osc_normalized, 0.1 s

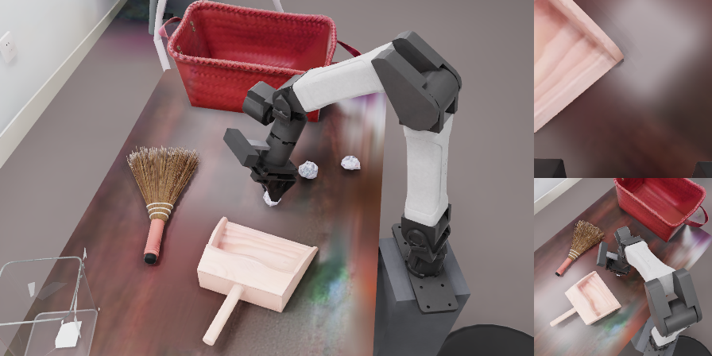R 265 -191 19, 41 24 -88, 36 -93 -9, 22. Camera 358 516 837, -8 -68 -73, -99 11 0

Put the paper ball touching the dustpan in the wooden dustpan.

[0.033, 0.077, 0.053, 0.021, -0.033, 0.098, 0.76]
